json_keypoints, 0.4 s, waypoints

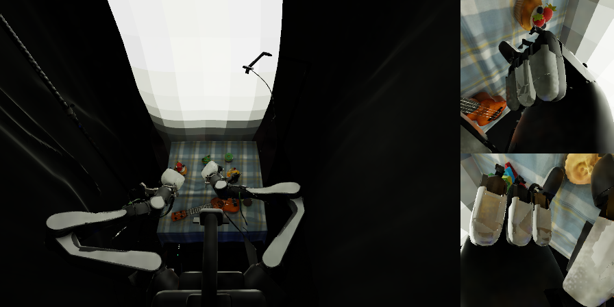R 461 -19 15, -3 -2 -100, -89 -46 4, 35, tips 41 104 71, 45 47 83, 26 79 3, 39 82 -12, 57 74 -22. L 368 200 97, -1 0 -100, 96 -29 0, 54, tips 21 -113 82, 23 -37 89, 19 -76 14, 35 -76 4, 52 -75 -7. Camera -110 -32 1122, 55 -4 -83, -4 -100 2
{"right": {"points": [464.4, -16.1, 135.1, 485.6, -6.2, 14.2, 436.6, -31.7, 16.2], "thumb": [40.8, 104.4, 70.7], "index": [44.8, 47.4, 82.9], "middle": [25.9, 79.4, 3.5], "ring": [39.1, 81.9, -12.1], "little": [56.6, 73.7, -21.7]}, "left": {"points": [368.7, 200.4, 216.9, 403.6, 189.6, 96.7, 332.6, 211.1, 97.1], "thumb": [21.0, -112.5, 82.5], "index": [22.7, -36.8, 88.8], "middle": [18.7, -76.0, 14.3], "ring": [35.2, -75.5, 3.7], "little": [51.8, -74.9, -6.9]}}

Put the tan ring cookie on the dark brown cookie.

{"right": {"points": [464.2, -16.0, 134.7, 479.0, -9.6, 14.0, 442.0, -28.8, 15.6], "thumb": [40.9, 102.0, 70.3], "index": [44.9, 49.4, 82.3]}, "left": {"points": [368.6, 200.3, 216.9, 406.4, 188.6, 96.7, 329.6, 211.9, 97.1], "thumb": [21.2, -111.7, 82.4], "index": [22.7, -37.2, 88.7]}}
